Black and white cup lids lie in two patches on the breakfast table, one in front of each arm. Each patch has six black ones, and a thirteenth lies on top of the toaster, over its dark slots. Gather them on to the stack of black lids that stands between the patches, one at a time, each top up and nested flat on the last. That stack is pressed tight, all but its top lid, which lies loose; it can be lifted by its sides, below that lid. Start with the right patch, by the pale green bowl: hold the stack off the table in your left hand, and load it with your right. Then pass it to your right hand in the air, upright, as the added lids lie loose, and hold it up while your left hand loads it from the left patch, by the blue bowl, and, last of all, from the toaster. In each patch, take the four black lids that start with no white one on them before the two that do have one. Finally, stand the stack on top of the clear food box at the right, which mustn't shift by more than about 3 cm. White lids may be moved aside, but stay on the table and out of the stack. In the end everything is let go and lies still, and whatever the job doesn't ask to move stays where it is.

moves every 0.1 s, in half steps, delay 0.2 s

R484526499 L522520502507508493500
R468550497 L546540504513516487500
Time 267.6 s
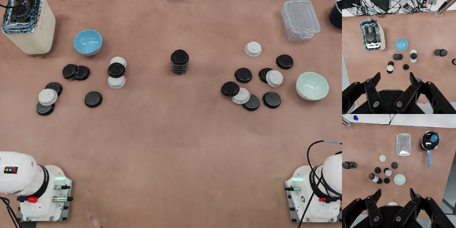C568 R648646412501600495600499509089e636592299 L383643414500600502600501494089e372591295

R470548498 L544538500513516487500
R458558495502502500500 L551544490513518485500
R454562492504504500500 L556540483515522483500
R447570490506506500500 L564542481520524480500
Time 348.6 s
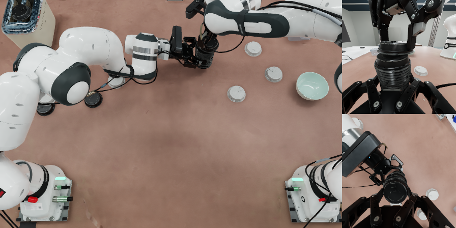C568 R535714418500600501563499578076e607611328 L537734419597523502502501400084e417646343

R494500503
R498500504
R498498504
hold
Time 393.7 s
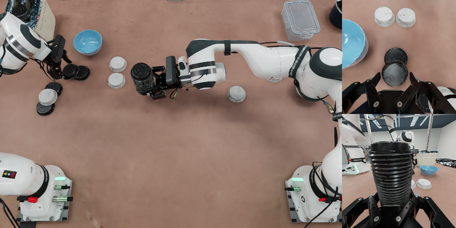C568 R462739383404526499499500600085e622682360 L375756410534594495499495400088e373608333

L496498502
hold
hold
L496498500502498502460
L498498498500498502460
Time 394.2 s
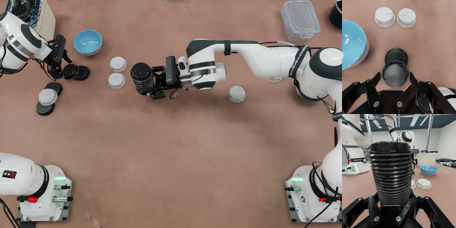C568 R462739383404526499499500600085e622682360 L375756411534594496499496400088e373608333

L500498496500498500460
L500500494500498500460
L500478494500498500460
L500458494500500500460
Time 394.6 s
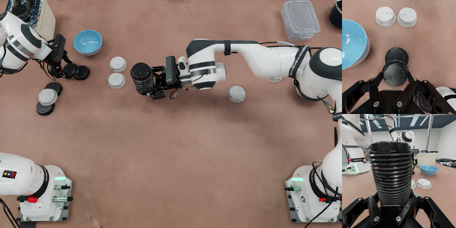C568 R462739383404526499499500600085e622682360 L375756411534594497500497400078e373608333

L507432493498496502490
L513412489498490504490
L530398476493484507490
L547392464493478509490
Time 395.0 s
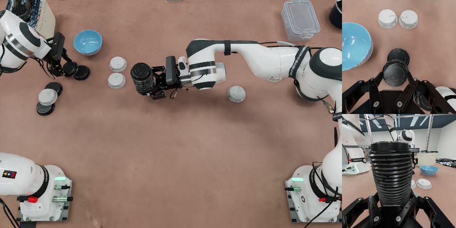C568 R462739383404526499499500600085e622682360 L375753413534594498501498400078e373607331

L574396450491472511490
L593400441491470511490
L608404437491466513490
L614408437493462515490
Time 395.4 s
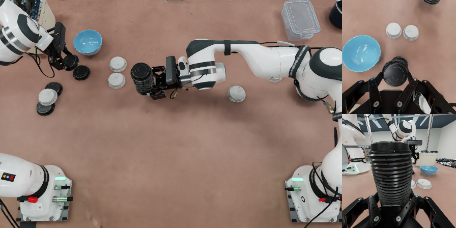C568 R462739383404526499499500600085e622682360 L382739412530595500513496401078e374600321

L617410439495460518490
L619412442495460518490
L619412444495460516490
L617412445495460516490
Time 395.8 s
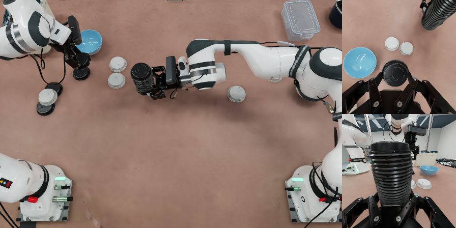C568 R462739383404526499499500600085e622682360 L401726406524597501532493406078e376595308

L613412443495460516490
L611412445493460517490
L598420454495464518490
L585430465495468516490
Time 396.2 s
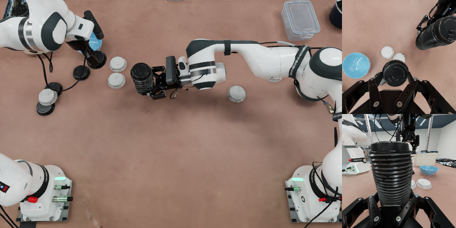C568 R462739383404526499499500600085e622682360 L421715399517599503552493415078e376592298

L574440474495470516490
L543458486497480514490
L545466486497480514490
L555474485497478514490
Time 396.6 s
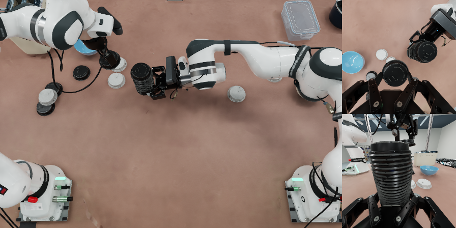C568 R462739383404526499499500600085e622682360 L436706393512599502565494424078e377591294

L560478483495478514490
L574488482495478516490
L579498487495476518490
L579506490497476518490
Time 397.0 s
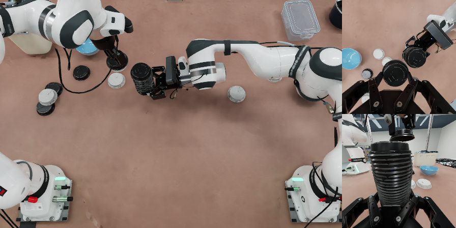C568 R462739383404526499499500600085e622682360 L445702388509600502573494431078e379591294

L558510499497482516490
L548514504499488514490
L536514505499492512490
L532514505499492510490
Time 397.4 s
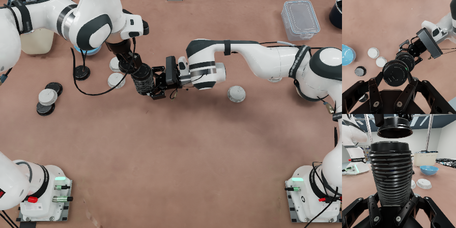C568 R462739383404526499499500600085e622682360 L457702385505600500579496439077e383592297

L530510504499494510490
L526508504501494510490
L522506506501496510490
L520506506501496510490
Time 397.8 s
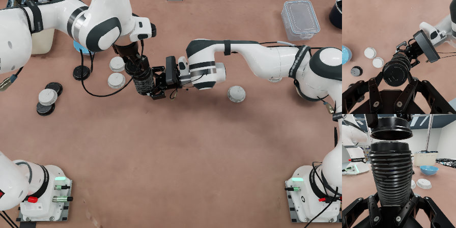C568 R462739383404526499499500600085e622682360 L462704383504600499581496441077e386594299

L517506507501496510490
L517506507501496510490
L515506507501496510490
L511504509501498508490
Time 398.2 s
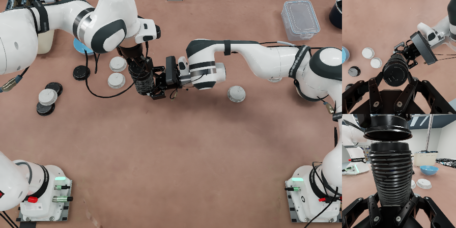C568 R462739383404526499499500600085e622682360 L465705383504600499582496442077e388594301

L505502510501498508490
L501500510501498508490
L499498512501498508490
L499498510501498508490
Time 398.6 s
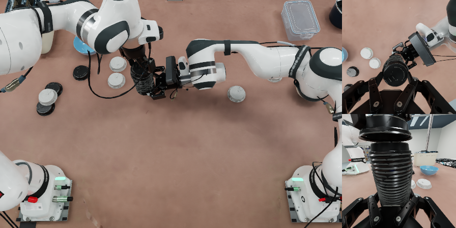C568 R462739383404526499499500600085e622682360 L467706382503600499582496443077e389595302

L499498510501498508490
L501498510501498508490
L501500506
L502500504
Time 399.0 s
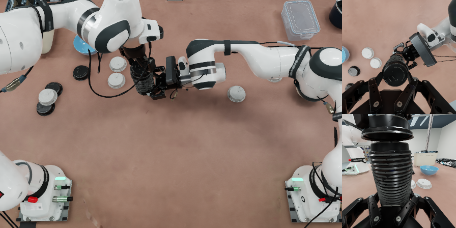C568 R462739383404526499499500600085e622682360 L466706383502600499582498443077e389595302

hold
hold
hold
hold
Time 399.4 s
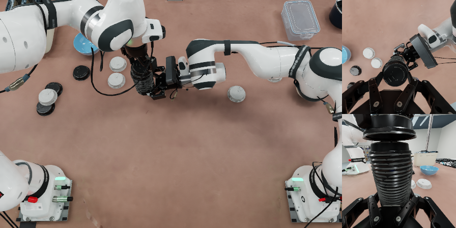C568 R462739383404526499499500600085e622682360 L467706384499600499583500444077e390596303

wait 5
L494510498
L490522495
L490530495
L490538495
L494534498
L498526502
L500520504
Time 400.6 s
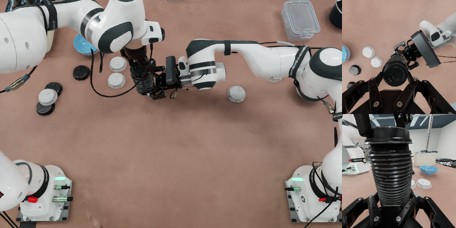C568 R462739383404526499499500600085e622682360 L466708383498600498583500444077e391596303

L502514504
L502512504
L502512504
L500512504
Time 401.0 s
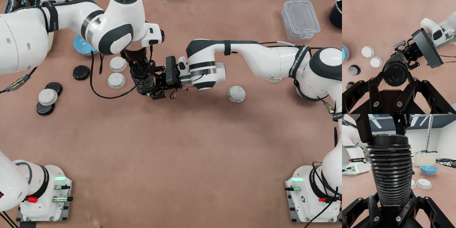C568 R462739383404526499499500600085e622682360 L466710382498600498583500444077e391596304

L500508502
L498506500500500500514
L498502500500500500512
L498484500500500500512
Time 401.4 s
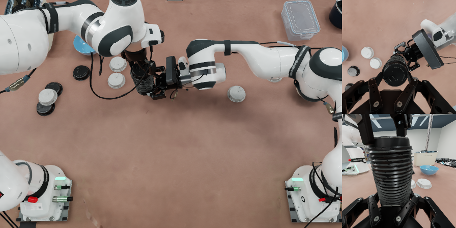C568 R462740383404526499499501600085e622682360 L466711383500600500583500444077e391596304

L498464502500500500506
L494454503
L488444503
L471446506500498500500
